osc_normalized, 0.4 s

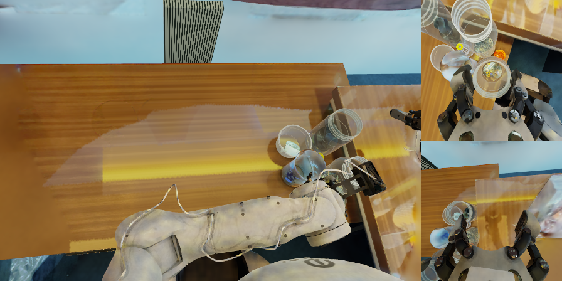R 467 -447 260, 71 0 -70, 0 -100 0, 111. L 262 -232 173, 22 -61 -76, -94 -35 0, 77. Camera 153 186 873, 35 -15 -93, -5 -99 14

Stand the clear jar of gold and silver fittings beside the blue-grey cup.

[0.000, 0.000, 0.000, 0.000, 0.000, 0.000, -0.87, -0.001, 0.004, 0.001, -0.002, 0.000, -0.010, -0.55]
